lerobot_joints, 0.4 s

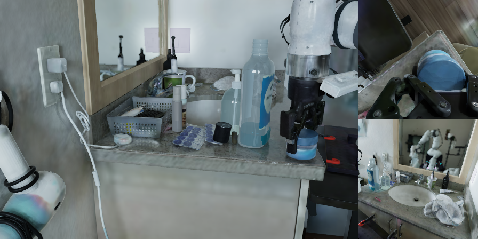R joints 21 -4 34 -153 3 147 81, 236 331 25, -3 -4 -100, 49 87 -5, 69. Camera 248 1118 315, 33 -90 -29, -94 -35 0
{"j1.pos": 21.3, "j2.pos": -3.8, "j3.pos": 33.9, "j4.pos": -152.5, "j5.pos": 3.2, "j6.pos": 146.6, "j7.pos": 80.6, "grip.pos": 79}

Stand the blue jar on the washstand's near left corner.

{"j1.pos": 21.2, "j2.pos": -3.7, "j3.pos": 33.6, "j4.pos": -154.1, "j5.pos": 4.0, "j6.pos": 150.9, "j7.pos": 80.4, "grip.pos": 34}
